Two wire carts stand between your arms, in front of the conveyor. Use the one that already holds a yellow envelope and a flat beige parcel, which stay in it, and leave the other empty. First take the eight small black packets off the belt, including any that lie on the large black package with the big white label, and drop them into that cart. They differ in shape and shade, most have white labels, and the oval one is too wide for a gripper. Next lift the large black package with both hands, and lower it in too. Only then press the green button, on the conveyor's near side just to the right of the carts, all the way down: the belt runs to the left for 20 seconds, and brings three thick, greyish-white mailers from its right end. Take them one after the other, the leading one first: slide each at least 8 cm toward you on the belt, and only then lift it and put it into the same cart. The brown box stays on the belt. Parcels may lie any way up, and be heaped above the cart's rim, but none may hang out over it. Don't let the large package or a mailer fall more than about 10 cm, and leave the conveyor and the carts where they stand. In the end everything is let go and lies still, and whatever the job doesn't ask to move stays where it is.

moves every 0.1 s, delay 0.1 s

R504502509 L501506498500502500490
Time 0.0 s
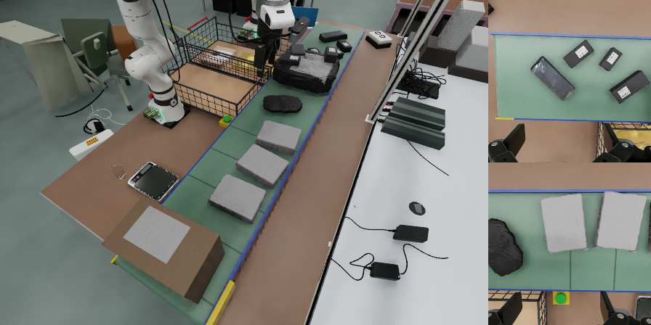C553 R517604427496600499454497411090e416549484 L645582649497600496456496411091e546539702

R507503518 L503512497500504500490
R514507537500498500500 L506524493500507499493
R517508548 L508531491500510499500
R521510558500498499500 L510541489500513499500
R523511559500498498500 L511546488500514499500
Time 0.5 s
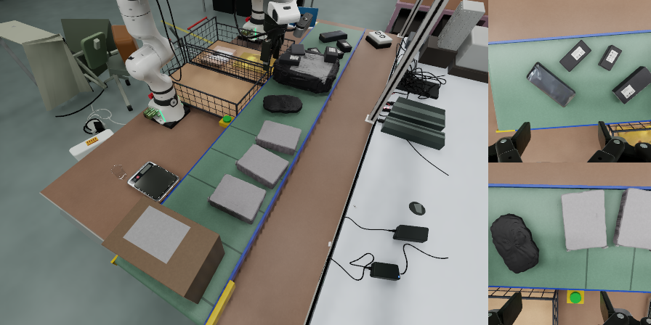C553 R524607445496600499457498410090e416549487 L647592646497600497444496417080e547539701

R523512559500498499500 L512550487501515499500
R523511560500498499500 L512549486501515498500
R524511560500498499500 L513548486500515498500
R525511559500498499500 L512548487500515499500
R524512559500498500500 L512548488500516499500
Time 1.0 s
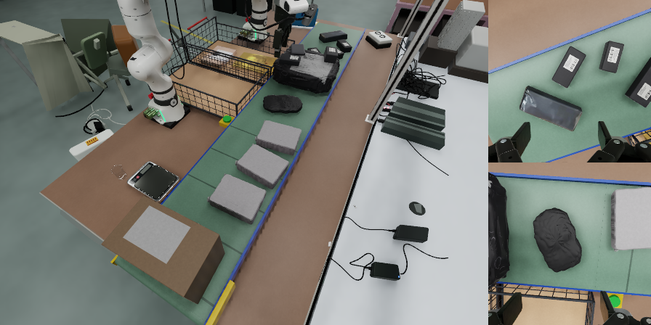C553 R536613477498600500461499408090e419549492 L653618639498600499423497436080e551541698

R525510560500498500500 L513548486500516499500
R525512559500498499500 L512548487500515499500
R525514558500498499500 L512548487500515499500
R524521556500498499500 L511547487500515498500
R524525555500498499500 L511547488500515498500
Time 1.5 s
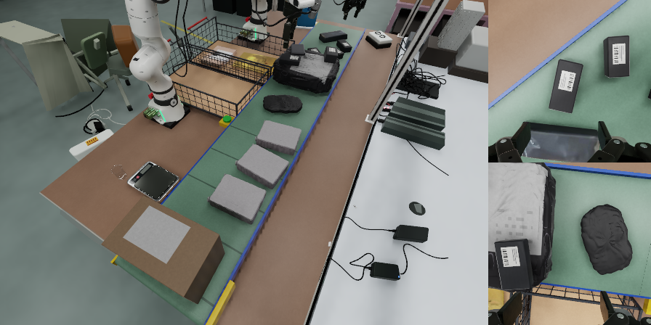C553 R548621510499600500465500406090e429553495 L659644632498600499408498461080e559545694

R522529547500498499500 L509540490500512499500
R519530542500498500500 L508534491500510499500
R513522527 L506521494501507499500
R509515517499499499500 L504513496500505499500
R504504505 L502505498
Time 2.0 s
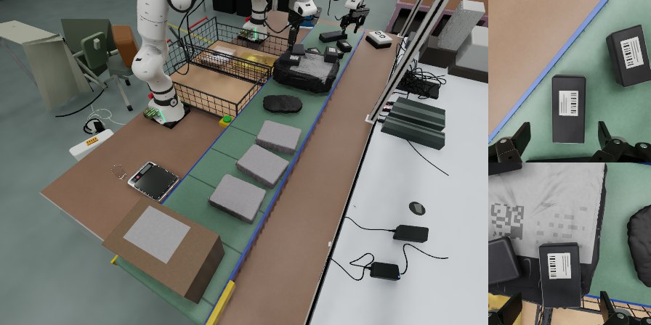C553 R557635531499600500468500405090e441560499 L663662628500600500402500479080e566551690

R501500502
hold
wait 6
R501506501 L499506500
R501513501 L499513500
R502522502 L498522500
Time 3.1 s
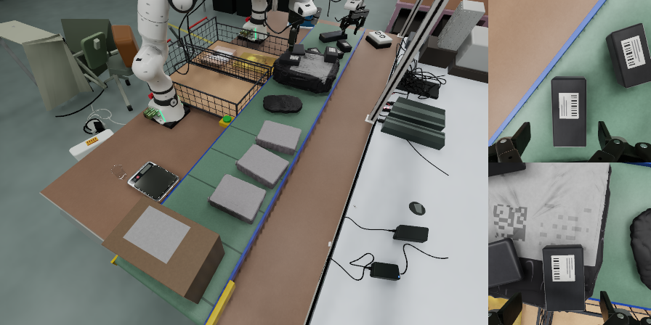C553 R558637532500600500469500405090e442561499 L663664628500600500402500481080e567551690

R503527502 L499527499
R502525501 L500526499
R501523500 L501523499
R500517500 L502517500
R501515500 L502514500
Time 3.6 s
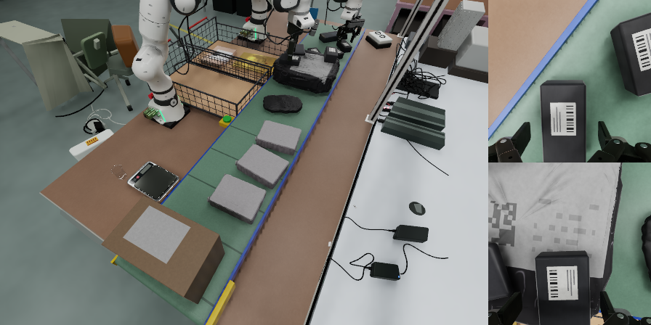C553 R559649533500600500469500405090e444562499 L662677628500600499402499481080e571554688

R501508500 L501508500
R501504499 L501505500
R500501499500499500460 L501502500501500500460
R500501499500499500460 L501501500501500500460
R500502500500500500460 L501502500501500500460
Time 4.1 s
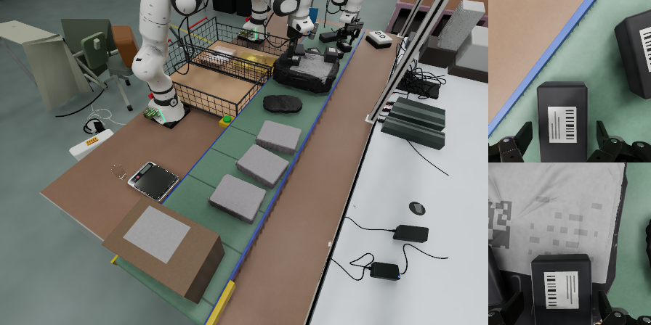C553 R559652533500600500469500405081e444563499 L662680628500600500402499481072e572556687

R500502500500500500460 L502502500501500500460
R500502500500500500460 L502502500501500500460
R500502500500500500460 L501502500500500500460
R500501500500500500460 L501502500500500500460
R500501500500500500460 L501502500500500500460
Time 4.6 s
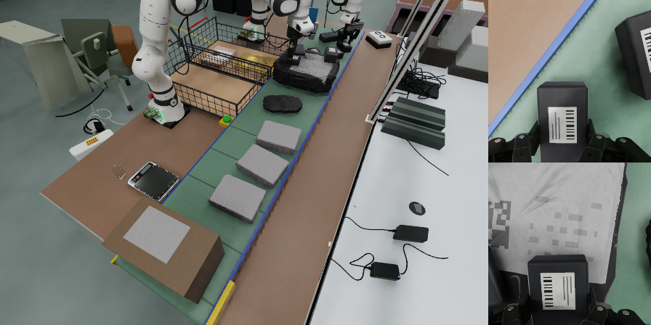C553 R559652533500600500469500405063e444562499 L662680628500600500402500481055e572556687

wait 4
R500493500 L500492500
R500485500 L500483500
R495475504 L497465500
R489470509500498500490 L493455501
R477481519501493499490 L477464502500502500490
R469494525501490499490 L464480503
